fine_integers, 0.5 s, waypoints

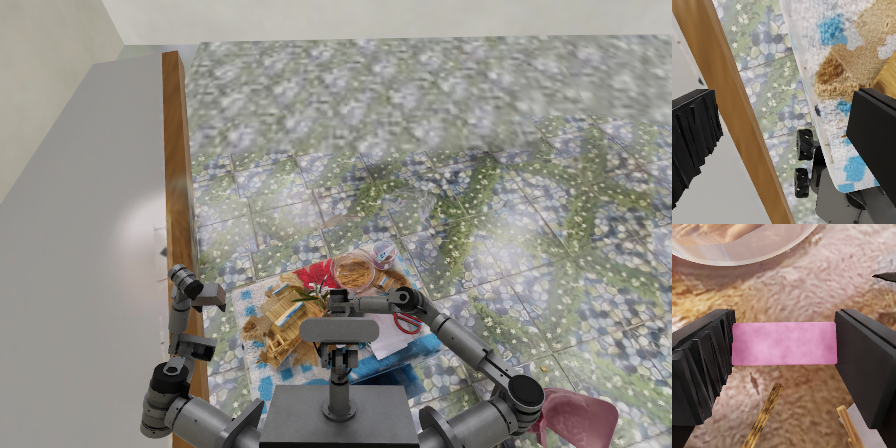R 453 -45 22, 47 -18 -87, -35 -94 0, 53. L 362 449 215, 4 -1 -100, 3 -100 1, 72. Camera -89 -5 1411, 56 2 -83, 1 -100 -1
45307,-4464,2155,28982,-5283,7784,5300,36179,44893,21491,31294,466,639,7181

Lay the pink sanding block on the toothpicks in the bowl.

45348,-4460,3239,28983,-5285,7786,4769,36206,44869,21492,31306,472,645,7181
